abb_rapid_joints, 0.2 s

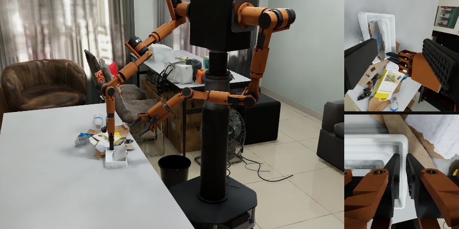R joints 160 -103 -140 11 42 65 35, 548 -223 54, -2 -11 -99, -46 -88 10, 8. L joints -86 -102 149 -82 40 44 -139, 484 -64 189, 67 -43 -61, 59 -19 79, 57. Torso joints 144. Base. Camera 1364 1448 910, -56 -76 -34, -81 59 0
T_ROB_R: MoveAbsJ [159.6,-103.3,-140.4,10.9,42.4,64.5,35.4], vmax, fine, tool0;
T_ROB_R: g_MoveTo 7.7;
T_ROB_L: MoveAbsJ [-86.1,-101.7,149.0,-81.7,39.9,44.3,-138.6], vmax, fine, tool0;
T_ROB_L: g_MoveTo 57.4;
Set_torso [144.3];
Set_base [0.0,0.0,0.0];

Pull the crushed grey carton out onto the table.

T_ROB_R: MoveAbsJ [159.6,-103.3,-140.3,11.0,42.4,64.6,35.4], vmax, fine, tool0;
T_ROB_R: g_MoveTo 0.0;
T_ROB_L: MoveAbsJ [-86.1,-101.7,148.6,-80.1,40.7,42.7,-139.2], vmax, fine, tool0;
T_ROB_L: g_MoveTo 56.5;
Set_torso [153.4];
Set_base [0.0,0.1,0.0];
